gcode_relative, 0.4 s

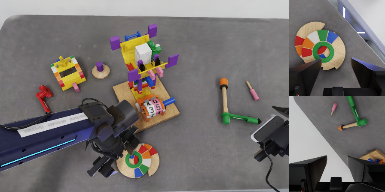R 234 -312 232, 82 0 -57, -46 59 -66, 41. L 164 48 52, -16 -20 -97, -75 66 -1, 57. Camera 8 -2 700, 51 -2 -86, 0 -100 2

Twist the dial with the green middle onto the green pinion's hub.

T1 G91 G1 X0.0 Y0.0 Z0.0 A0.0 B-0.2 C0.0 S41.8
T2 G91 G1 X-4.0 Y-4.7 Z-23.0 A0.0 B0.1 C0.0 S57.6
